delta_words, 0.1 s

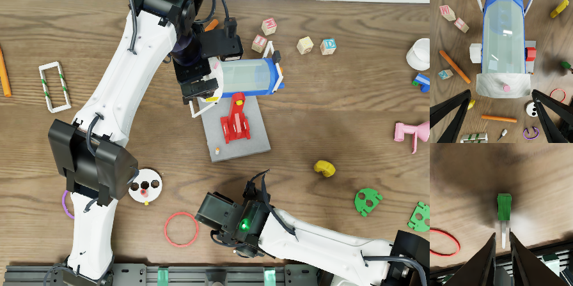R 89 828 60, 0 100 2, 94 0 -35, 21. L -1 660 374, 30 95 7, 23 0 -97, 100. Camera 856, 3 95 32, 100 -4 0

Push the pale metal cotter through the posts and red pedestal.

R right 3 down 8 away 6 tipaway 1 cw 1 tipright 1 close 1 L right 0 tipaway 0 open 1
